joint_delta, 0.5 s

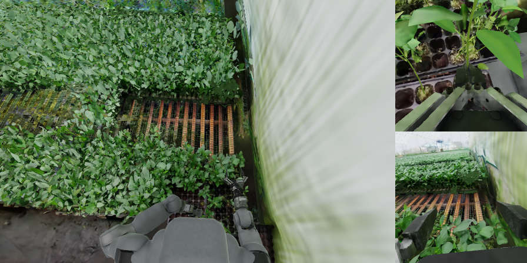R joints -90 70 25 116 15 -3 8, 470 -210 380, 98 13 -17, 13 -99 2, 88. L joints 55 -56 26 -96 12 11 48, 204 -50 133, -12 -67 -73, -98 18 -1, 3. Camera 62 -2 1563, 49 3 -87, 7 -100 1

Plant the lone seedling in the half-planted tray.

L501494502529502477492497
